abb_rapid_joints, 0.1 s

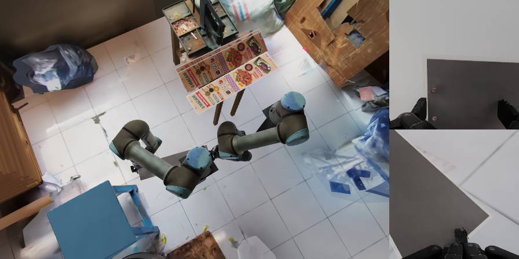R joints 154 43 70 -239 -108 -156, 126 94 17, 53 36 -77, 57 -82 0, 0. L joints 115 18 78 -169 -81 -143, 260 598 8, -34 2 -94, -20 -98 6, 88. Camera -208 429 2247, 24 -14 -96, -52 -86 0
T_ROB_R: MoveAbsJ [154.1,42.5,69.9,-239.0,-108.0,-156.5], vmax, fine, tool0;
T_ROB_R: g_MoveTo 0.0;
T_ROB_L: MoveAbsJ [115.1,18.4,78.2,-169.3,-80.6,-143.3], vmax, fine, tool0;
T_ROB_L: g_MoveTo 87.6;

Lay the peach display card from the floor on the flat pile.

T_ROB_R: MoveAbsJ [153.9,42.6,69.9,-239.1,-107.8,-156.6], vmax, fine, tool0;
T_ROB_L: MoveAbsJ [115.5,18.4,78.4,-170.6,-81.0,-143.2], vmax, fine, tool0;
